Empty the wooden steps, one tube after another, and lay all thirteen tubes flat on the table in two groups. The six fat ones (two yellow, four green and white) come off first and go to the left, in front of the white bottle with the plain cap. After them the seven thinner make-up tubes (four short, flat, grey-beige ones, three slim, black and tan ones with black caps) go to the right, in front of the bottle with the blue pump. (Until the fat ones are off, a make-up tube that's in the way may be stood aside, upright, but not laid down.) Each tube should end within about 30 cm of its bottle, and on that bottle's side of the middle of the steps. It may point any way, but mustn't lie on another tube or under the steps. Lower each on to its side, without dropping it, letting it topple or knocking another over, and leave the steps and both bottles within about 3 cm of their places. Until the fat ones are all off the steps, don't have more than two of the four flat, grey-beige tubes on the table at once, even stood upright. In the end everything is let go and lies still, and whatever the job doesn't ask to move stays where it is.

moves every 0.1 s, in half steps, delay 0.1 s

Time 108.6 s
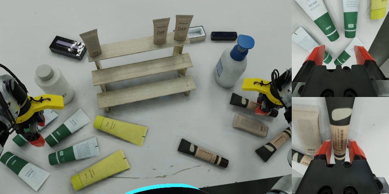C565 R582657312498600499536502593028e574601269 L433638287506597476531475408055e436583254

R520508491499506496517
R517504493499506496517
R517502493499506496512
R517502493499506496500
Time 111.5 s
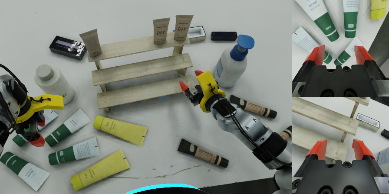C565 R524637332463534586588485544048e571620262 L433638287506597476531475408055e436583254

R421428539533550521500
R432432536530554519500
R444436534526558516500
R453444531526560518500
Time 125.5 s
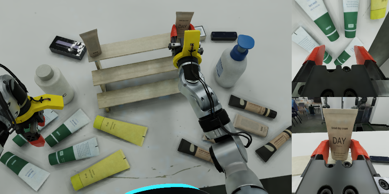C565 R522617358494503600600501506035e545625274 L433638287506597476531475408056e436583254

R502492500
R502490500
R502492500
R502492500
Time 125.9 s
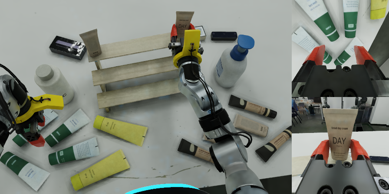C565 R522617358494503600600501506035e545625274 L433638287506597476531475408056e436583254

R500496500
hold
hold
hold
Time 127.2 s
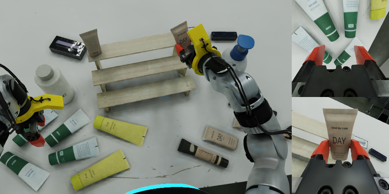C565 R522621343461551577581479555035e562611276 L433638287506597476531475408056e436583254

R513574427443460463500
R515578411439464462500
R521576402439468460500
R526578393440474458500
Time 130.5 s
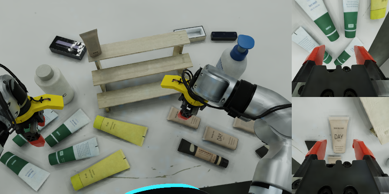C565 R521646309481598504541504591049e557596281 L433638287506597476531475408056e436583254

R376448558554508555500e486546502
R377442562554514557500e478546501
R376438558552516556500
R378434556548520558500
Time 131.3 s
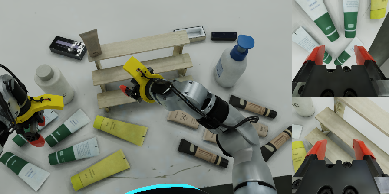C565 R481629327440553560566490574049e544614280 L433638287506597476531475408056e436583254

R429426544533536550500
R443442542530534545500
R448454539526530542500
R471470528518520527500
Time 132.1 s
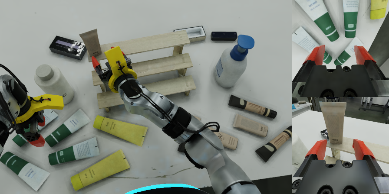C565 R470620337448522583585503552049e530619276 L433638287506597476531475408056e436583254

R487486490506496501500
R489488492504496501500
R491492495
R494494497
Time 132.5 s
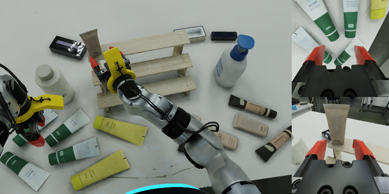C565 R469619336447520582584502554049e530619276 L433638287506597476531475408056e436583254

R498498498
hold
hold
hold
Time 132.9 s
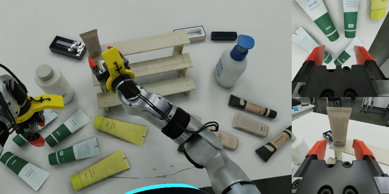C565 R468618336447520582584502554049e529619277 L433638287506597476531475408056e436583254

hold
R490504515
R475508529
R474510540
R476514541
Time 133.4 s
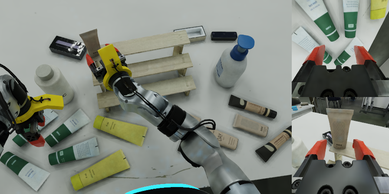C565 R464619339446520582584501555049e526616277 L433638287506597476531475408056e436583254

R488512537
R491512531
R497508518500502502480
R500506510500502500480
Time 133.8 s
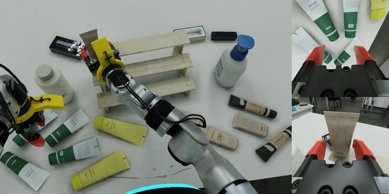C565 R462620344447520582584502554041e520611277 L433638287506597476531475408056e436583254

R503502505500500500488
R502502502500500500493
R500502500500500500494
R500502500500500500494
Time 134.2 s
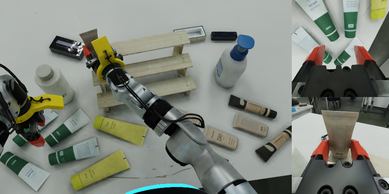C565 R462620345447520582584502554035e519610277 L433638287506597476531475408056e436583254

R500494500500500500504
R500486500
R503476496
R505466495
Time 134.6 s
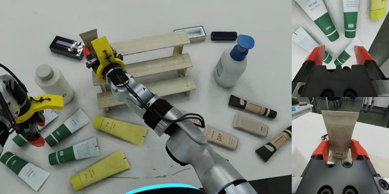C565 R462620345447521582584501554035e520610277 L433638287506597476531475408056e436583254

R503470496
R500488498
hold
hold
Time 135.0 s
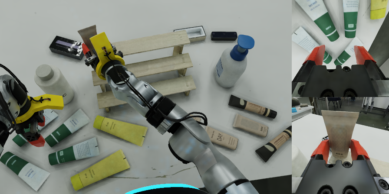C565 R462616344447520582584501554035e521610278 L433638287506597476531475408056e436583254

hold
hold
hold
R517496484495494495500
R531494468490490488500
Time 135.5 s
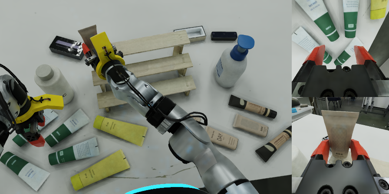C565 R463616344447521582584501554035e524610279 L433638287506597476531475408056e436583254

R559508458478478474500
R570524452465466464500
R595540458458462457500
R606554455454462457500
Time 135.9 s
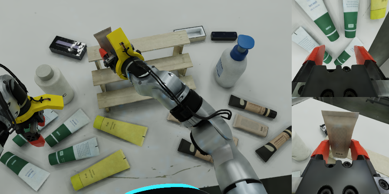C565 R478619339443544569575496566035e536609282 L433638287506597476531475408056e436583254

R610554454456466459500
R614554455456470459500
R614556453456474459500
R620556456458480457500
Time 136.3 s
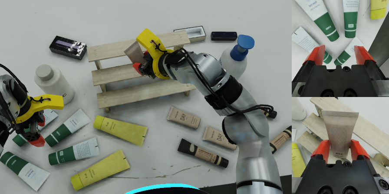C565 R498626331446572543560497580035e550601283 L433638287506597476531475408056e436583254

R626558458462488458500
R628556457464492456500
R628552455466496456500
R627550452466498454500
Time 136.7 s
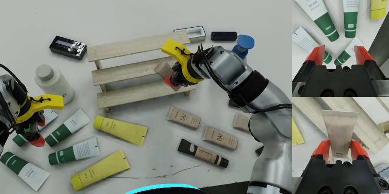C565 R519635324464591522553501585035e558594281 L433638287506597476531475408056e436583254

R627550452468502455500
R624548454471502453500
R615548459473504453500
R605548463474504456500
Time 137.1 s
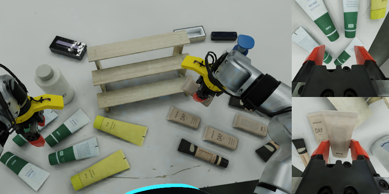C565 R539643315490599504552502585035e562591279 L433638287506597476531475408056e436583254

R585550472476506460500
R572552481479506462500
R548552493486506472500
R531550499493506481500
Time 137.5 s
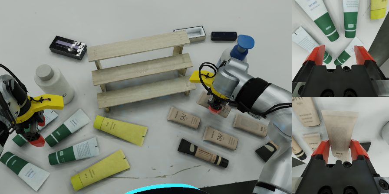C565 R550652310511599490552503585035e560592279 L433638287506597476531475408056e436583254

R520538503497506491500
R513526506501506496500
R511516506503504496500
R509512505
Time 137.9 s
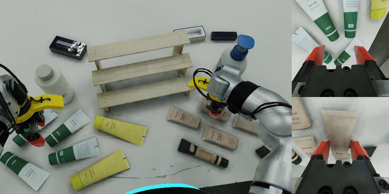C565 R551658310514598488553503585035e558596281 L433638287506597476531475408056e436583254

R509506505502504498515
R507502505502504498515
R508502503502504498511
R508502503
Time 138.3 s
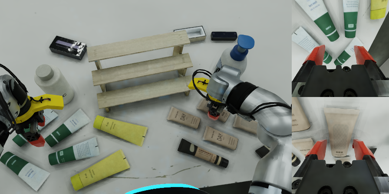C565 R551658310514598489552502585049e558596281 L433638287506597476531475408056e436583254

R508502501
R508500501
R504500501
R504500501
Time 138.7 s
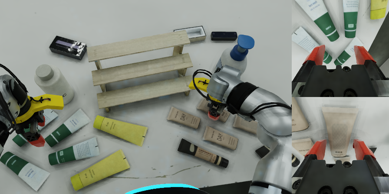C565 R551658310514598489553502585050e558597281 L433638287506597476531475408056e436583254

hold
hold
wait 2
R502480500
R500460500
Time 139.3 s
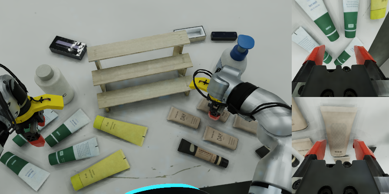C565 R552658311515598489554501584050e558595280 L433638287506597476531475408056e436583254

R500446498
R499444496
R501444482
R501444470
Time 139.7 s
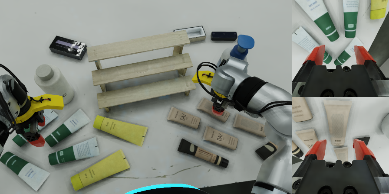C565 R552647311515598490554500584050e560590279 L433638287506597476531475408056e436583254

R504450458
R501458452
R499476465
R495490481
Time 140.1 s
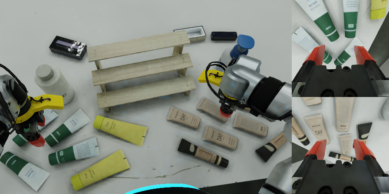C565 R554639304515598490554500584050e564584276 L433638287506597476531475408056e436583254

R493500493
R495500495
R496498497
R496498497
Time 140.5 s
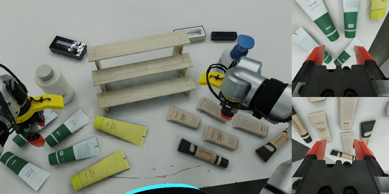C565 R553639304515598489554501584050e564583275 L433638287506597476531475408056e436583254

hold
hold
hold
hold
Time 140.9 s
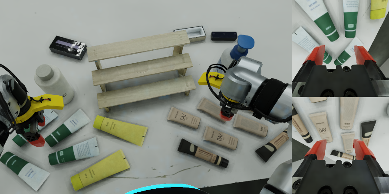C565 R553639303515598489554501584050e564583275 L433638287506597476531475408056e436583254

hold
hold
hold
hold
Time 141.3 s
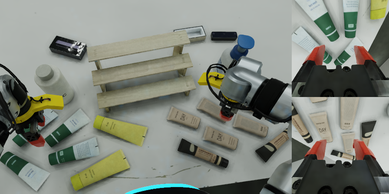C565 R553639303515598489554501584050e564583275 L433638287506597476531475408056e436583254

hold
hold
hold
hold
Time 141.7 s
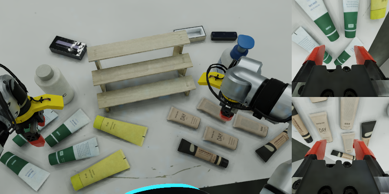C565 R553639303515598489554501584050e564583275 L433638287506597476531475408056e436583254

hold
hold
hold
hold
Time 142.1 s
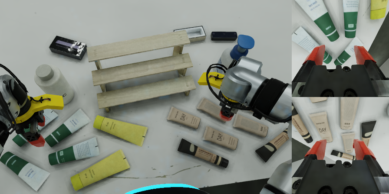C565 R553639303515598489554501584050e564583275 L433638287506597476531475408056e436583254

done
